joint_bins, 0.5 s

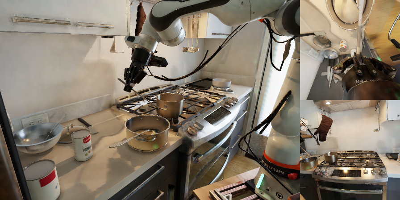R joints 25 -4 26 -110 33 119 -70, 303 537 295, -21 47 -85, -95 -31 6, 16. Camera -367 687 481, 89 -33 -33, -34 -94 1

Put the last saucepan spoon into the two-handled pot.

138 152 135 134 100 136 103 1
